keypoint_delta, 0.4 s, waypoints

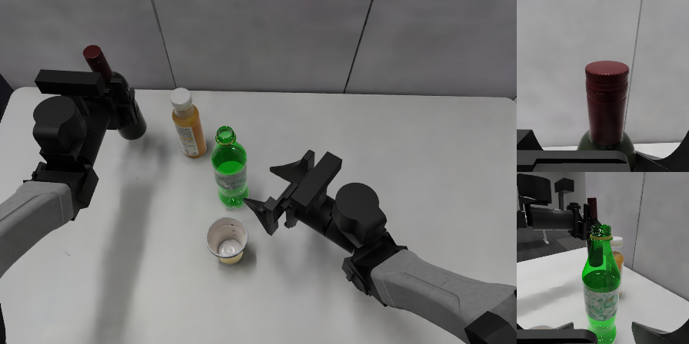R 3 661 317, -79 10 61, 61 -1 79, 73. L -274 623 496, 7 11 99, 100 0 -7, 58. Camera 796, -1 89 47, 100 1 0

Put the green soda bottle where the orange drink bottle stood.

R433499548502502506498502498 L500501499489503500510503498
